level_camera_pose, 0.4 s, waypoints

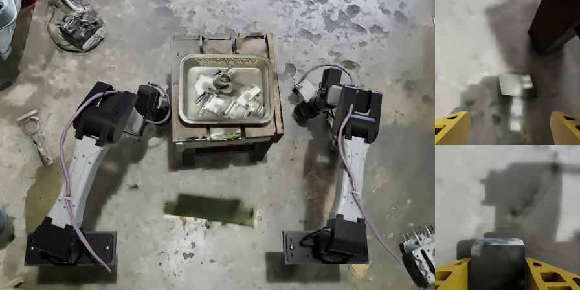R 373 1281 482, -19 96 19, 81 4 59, 38. L -141 1226 461, 21 81 55, 94 -1 -34, 61. Camera 976, 5 96 26, 100 -5 0
R593820370481596519581504559038 L465806365521581555594499466061

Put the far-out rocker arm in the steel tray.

R592798377482595526581500558000 L464805368519580558595499470062
